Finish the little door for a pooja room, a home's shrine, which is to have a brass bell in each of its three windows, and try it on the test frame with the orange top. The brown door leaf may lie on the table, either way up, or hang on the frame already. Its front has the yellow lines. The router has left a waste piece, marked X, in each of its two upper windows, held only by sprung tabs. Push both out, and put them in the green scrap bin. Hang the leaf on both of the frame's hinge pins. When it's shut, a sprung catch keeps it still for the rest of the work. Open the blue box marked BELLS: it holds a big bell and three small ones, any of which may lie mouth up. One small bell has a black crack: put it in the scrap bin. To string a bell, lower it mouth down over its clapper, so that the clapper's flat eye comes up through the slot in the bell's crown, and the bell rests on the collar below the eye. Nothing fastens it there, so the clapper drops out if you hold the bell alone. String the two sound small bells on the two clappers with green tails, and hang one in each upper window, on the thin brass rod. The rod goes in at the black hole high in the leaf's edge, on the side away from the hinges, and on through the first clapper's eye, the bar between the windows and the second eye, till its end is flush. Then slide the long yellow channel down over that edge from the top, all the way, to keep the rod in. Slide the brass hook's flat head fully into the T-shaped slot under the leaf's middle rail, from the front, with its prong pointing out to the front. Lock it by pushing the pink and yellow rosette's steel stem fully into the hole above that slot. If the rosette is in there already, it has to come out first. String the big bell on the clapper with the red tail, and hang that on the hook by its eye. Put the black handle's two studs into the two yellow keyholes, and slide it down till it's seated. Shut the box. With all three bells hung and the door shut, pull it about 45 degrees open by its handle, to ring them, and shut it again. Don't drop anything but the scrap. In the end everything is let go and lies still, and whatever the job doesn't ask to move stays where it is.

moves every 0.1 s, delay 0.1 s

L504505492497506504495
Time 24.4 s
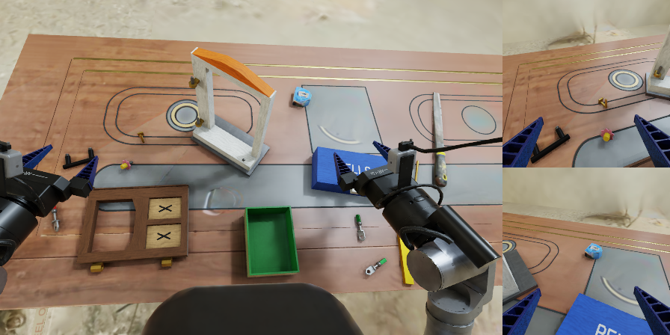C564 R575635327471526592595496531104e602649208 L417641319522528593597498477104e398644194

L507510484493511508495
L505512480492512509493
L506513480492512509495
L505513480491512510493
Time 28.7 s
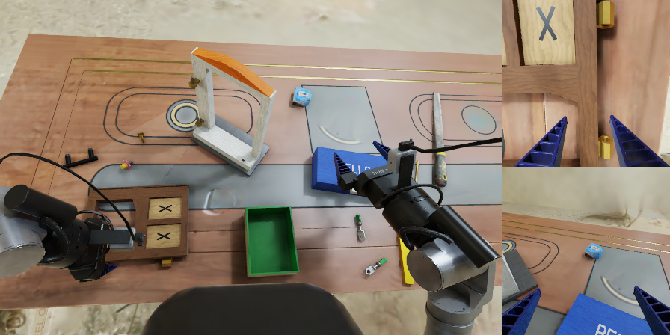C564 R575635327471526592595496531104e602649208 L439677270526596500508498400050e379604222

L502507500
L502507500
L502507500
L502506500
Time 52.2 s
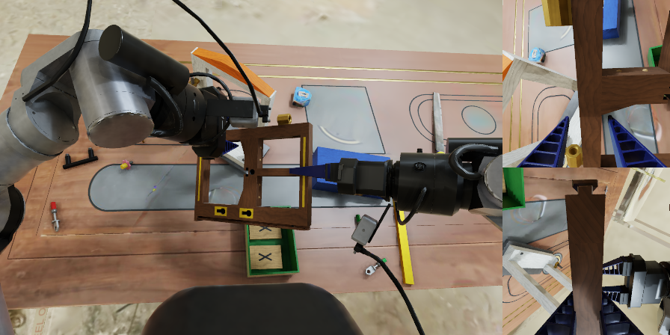C564 R531613297418552522443423471022e619567220 L506622323558576529500536407045e417592270

L499506499498500501460
L498505499499500501469
L497505500499499501479
L498505500499499501479
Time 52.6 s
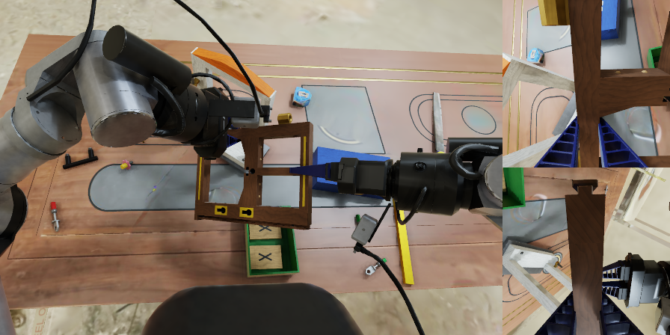C564 R531613298418552522443423471022e619567220 L507622323558576529500535406022e417592271

L498505500499500501479
L497504500
L497504500
L498504500
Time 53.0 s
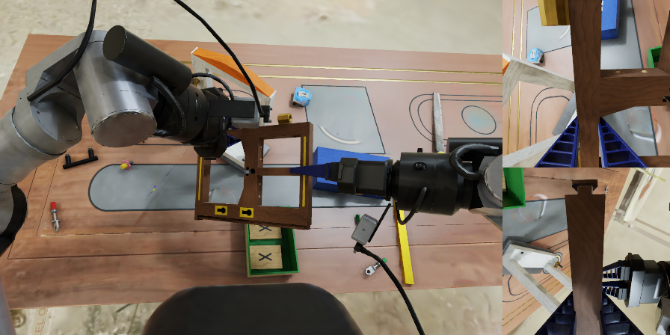C564 R531613298418552522443423471022e619567220 L507622323558576529499535406022e417592271

L498504500
L497504500
L497504500
L498504500
L498504500
L497504500
L497504500
L498504500
L498504500
L497504500
R500500499500500500520 L497504500
R500500499500500500520 L498504500
R500501500500500500516 L498504500
R502501502 L498503499
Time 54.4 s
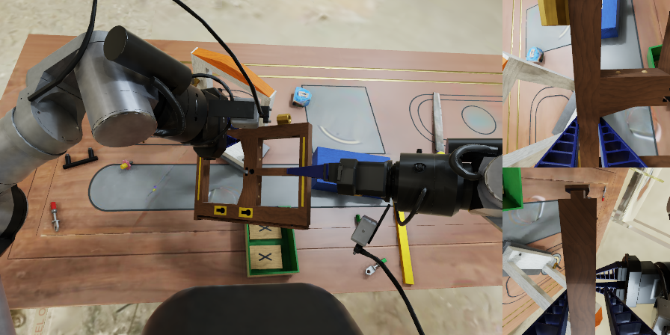C564 R530613297417552521444422471040e619566220 L507623323558577528499535406022e417592271

R502501502 L499503499
R502501502 L499502499
R502501503 L499502500
R515494500 L499502500
R527486496 L499502500
R526487499 L499502499
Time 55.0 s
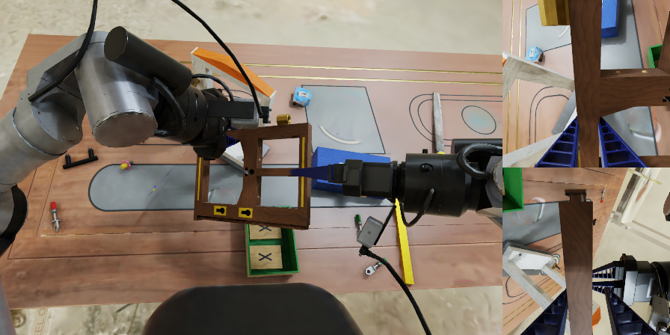C564 R535610295417552521444422470041e618565217 L507623323557577528499535406022e417592271

R524491499502502497500 L499502499
R527492498503501495500e500499485
R523501501505501489500e501503489 L493505505500496494490
R515509504507501485500 L487508511501492487490
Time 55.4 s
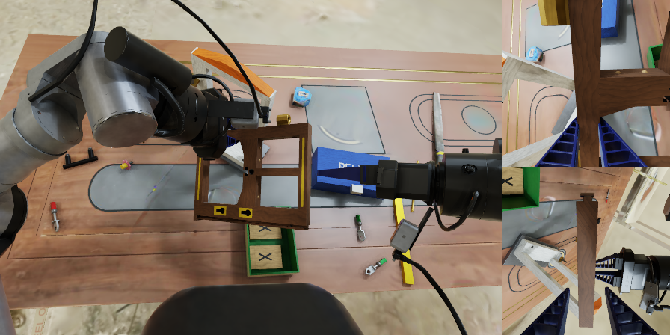C564 R544607294422558523438429468041e617562211 L506624324560575529502535406022e414595269

R510512503508499484495 L483511515501490485490
R509512503509498483495 L485510513501491484490
R510513504508497482495 L485510513501491484490
R509512503508496482500 L484509514502490484490
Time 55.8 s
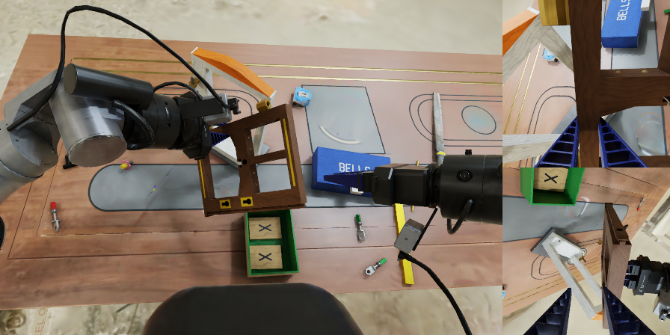C564 R548613295435571528425447461036e616560209 L500627330569561539521535408022e405603263

R509512503508496483500 L484509514502490483490
R509512503507495483500 L484509513501491483490
R509512503507494483495 L484510513501491484490
R508512503507494483495 L484509514501490484490
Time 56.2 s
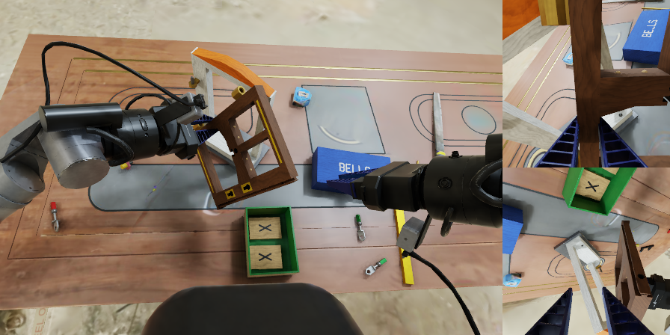C564 R553619296455583532417475450033e614558210 L493632336576540552543529414022e397614253

R508512503506493483495 L484509514501490483490
R508511503506492483500 L484509514501491483490e499532481
R508511503505492484500 L484510514501491484490e502532482
R508511502505491484500 L483509515501490483490
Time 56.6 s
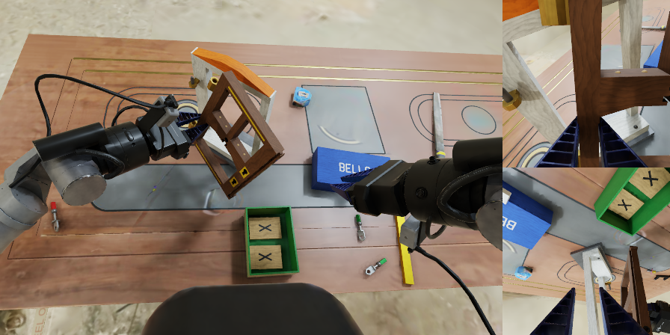C564 R557624297473590535420499440028e613557213 L487636342575521562560518422022e395625245

R508511503505491484495 L485508514501490484490
R508512502505491484495 L486508514501491485490
R507512502505490484495 L489506515501492486490
R508512502504490484500e498499513 L490507516501493487490
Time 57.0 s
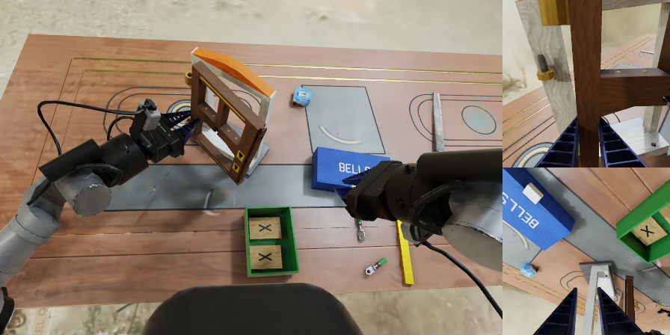C564 R561629298489591539431521431023e612555217 L481639349569504572572505431022e398635241

R507509502503491487500e497498511 L500505513500496492490
R504507502502493490500 L504502512499498497490
R503505503502494492500 L508497510
R502504503502495494500 L507499508501500499490e510507506
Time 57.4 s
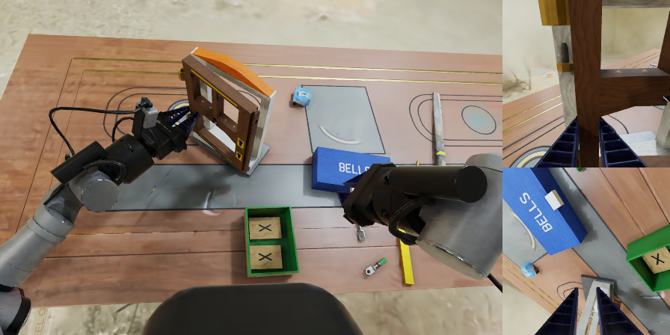C564 R563633298500591541443533425022e611554220 L481640354566499575575500434022e402638242

R501501502502497496500 L505500504e507506502
R502501502502496495495 L501498501
R503503503502495494495 L499498501
R503505503502494493500 L500498500
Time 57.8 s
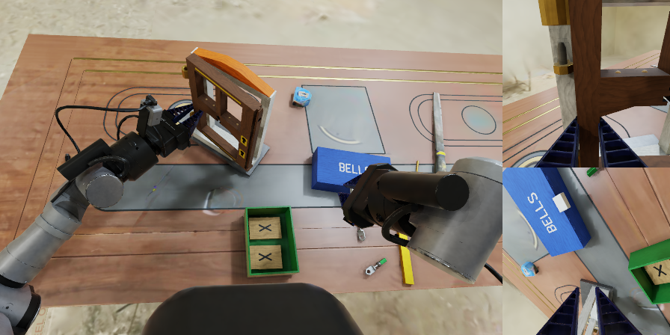C564 R565634298504591542450538423018e608551221 L483641355566499575575500434022e404640243

R503505503502494492500
R501502502502496495500 L501498500
L501498500
R499499502 L501498500
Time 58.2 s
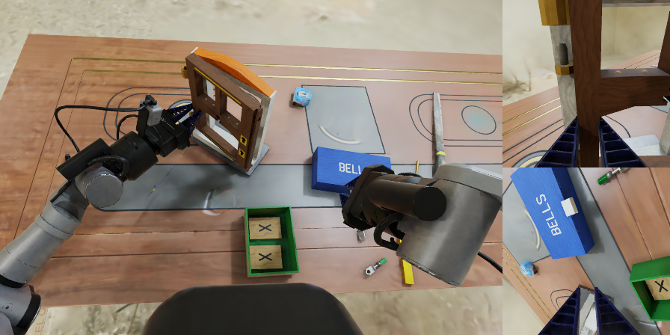C564 R565636298509590544457543421017e606549222 L482641355566499575575500434022e404640243

R500499502 L501498500
R500499502 L501498500
hold
hold
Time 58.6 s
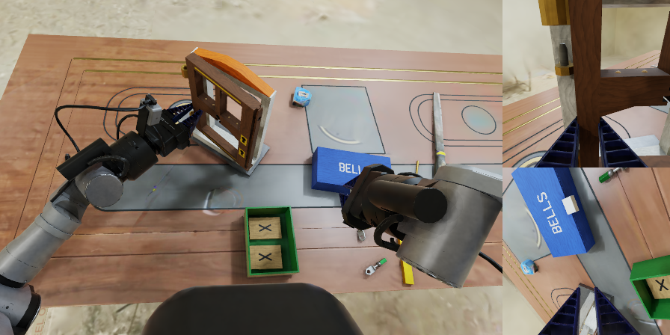C564 R565635299508589544457543421017e605548223 L483640355566499575575500434022e404640243

hold
R504505502501495494500
R507510503502490487500
R506512502502488485495
R506511503502487486495
R506510508502487486495
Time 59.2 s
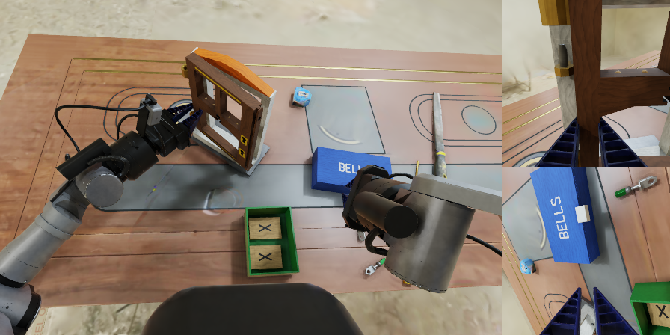C564 R569639300517586548476551418014e601545225 L483640355566499575575500434022e404640243

R506508512502487486500
R505509513501487486500
R505510514501487486500
R505511515502487486500
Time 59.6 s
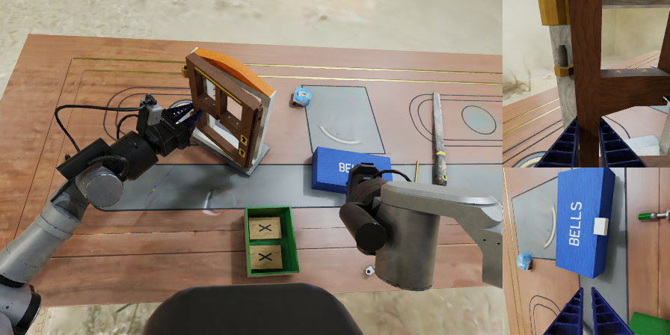C564 R572643306526579555506555417011e594542233 L483640355566499575575500434022e404640243

R506512514502487486500
R506515512501487486500
R506516512500487487500
R506518511500487487495e498513525
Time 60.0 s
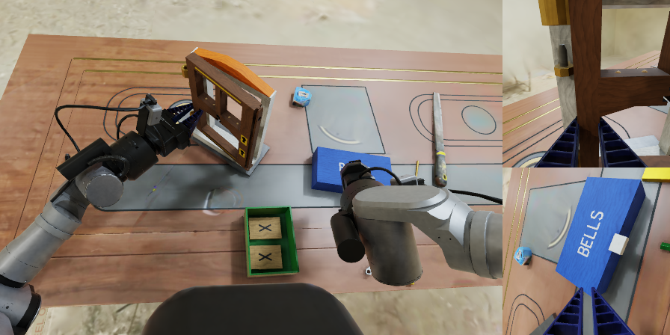C564 R575648311530573561530554421011e589543242 L483640355566499575575500434022e404640243

R508518511501487487495e500516526
R508520508501487487500
R509521506501487487500
R509523502501486487496
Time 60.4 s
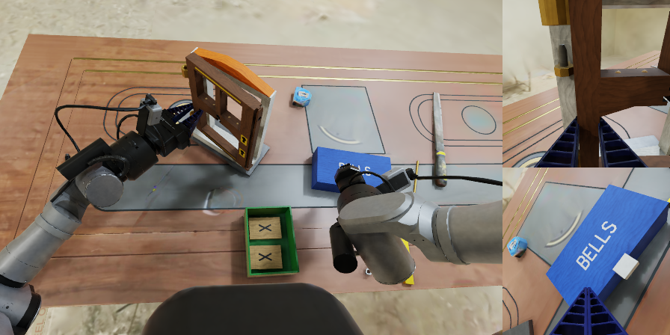C564 R579656316531564570558546432002e588550253 L483640355566499575575500434022e404640243

R511523499501487487500
R514523494500488487500
R513522493501487487500e507527517
R513520490501487487500e509528515
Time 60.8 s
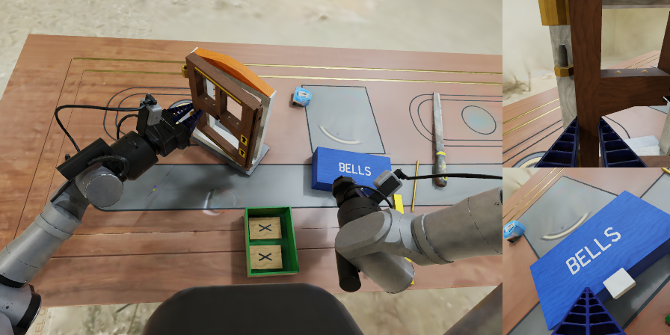C564 R582663316528557577576536446000e588558261 L483640355566498575575500434022e404640243

R513519487501488487500
R512515486501487487500
R514514483500489488500
R514511485499495491500
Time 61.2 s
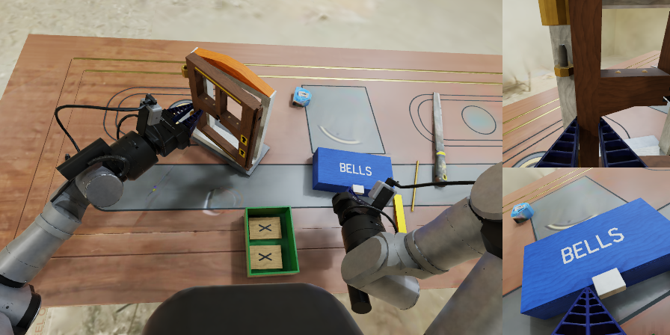C564 R586669312520549585592521466000e590569267 L483640355566498575575500434022e404640243

R508507488500495492500
R504503491501492492500e508513501
R504503490500492493500e511512498
R504502494501496496500
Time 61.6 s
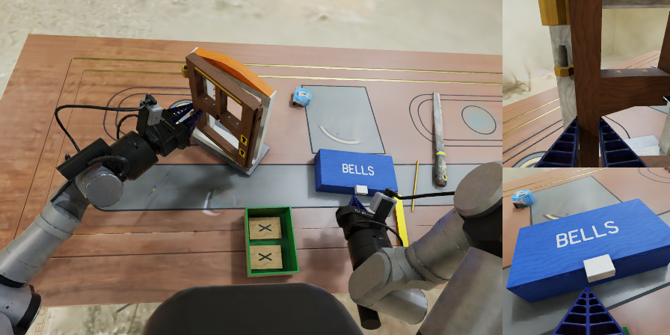C564 R588670309518546587596512474000e591574269 L483640355566498575575500434022e404640243

R502501494501496495500
R500499494501493494500
R500499492501492493500e510509497
R501500492501494494500e513509495
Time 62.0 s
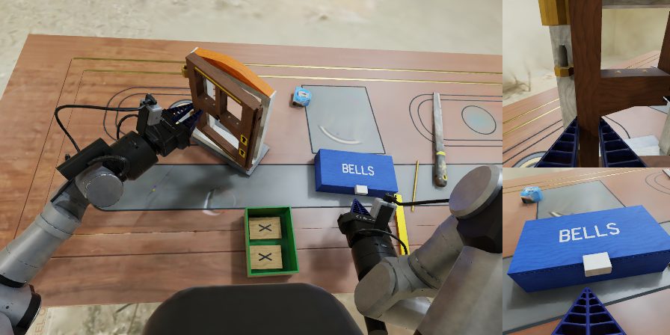C564 R588670307514543589598504483000e593577269 L483640355566498575575500434022e404640243

R501501495501498498500
hold
hold
R498500501
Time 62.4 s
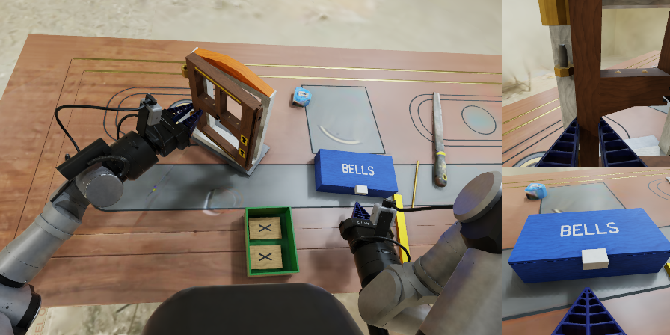C564 R589670305512542590599501486000e596579268 L483640355566498575575500434022e404640243

R498500501
R498499502
R498499502
R498499502
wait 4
L502500502
L505500504
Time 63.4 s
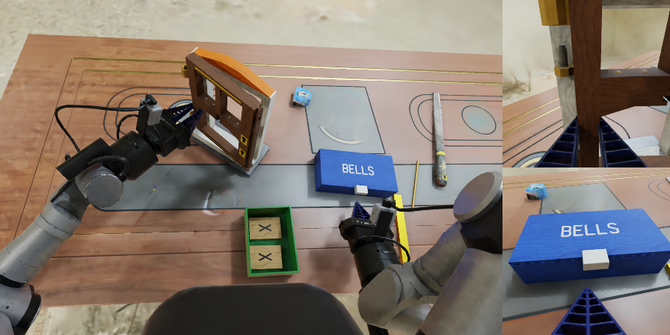C564 R588670305512542590599501486000e596579268 L483640355566498575575500434022e404640244

L507502505
L507503504500499500490
L503505503
L500508502
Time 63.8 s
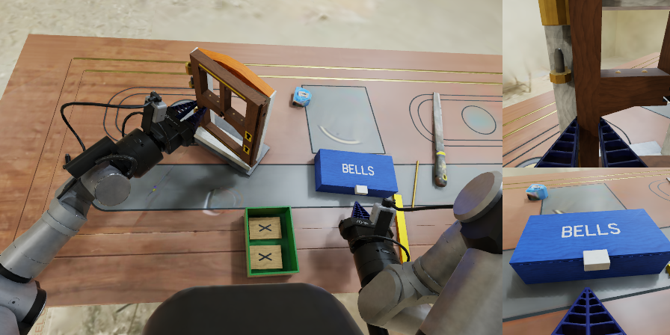C564 R588670305512542590599501486000e596579268 L485640357566497575575499434022e406640245

L498510501
L498511500
L498510500
L499509500
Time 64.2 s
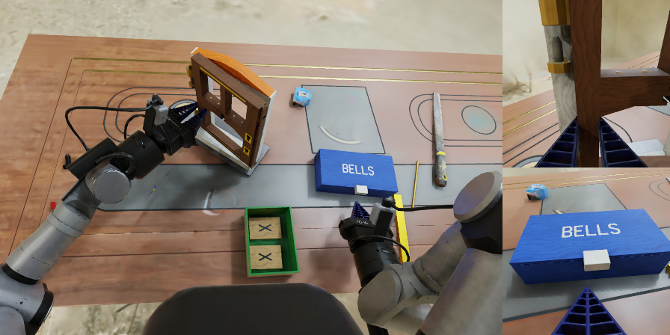C564 R588670305512542590599501486000e596579268 L485643357566497575575500434022e408643244

L499509500
L499510500
L499509500
L499506500
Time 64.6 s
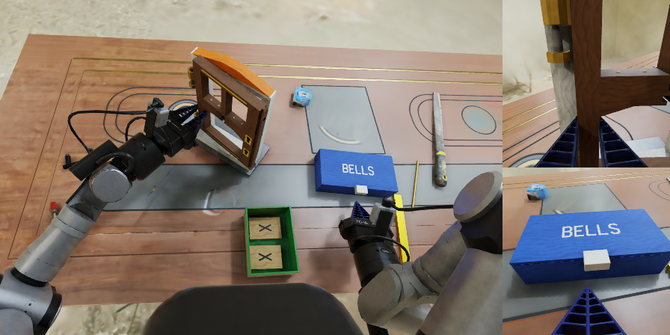C564 R588670305512542590599501486000e596579268 L485645357566497575575500434022e410645243

L499503500
L499503500
L499503499
L499503499
L499503500
L500503500
L500503500
L499503500
L499503500
L500503500
L500503500
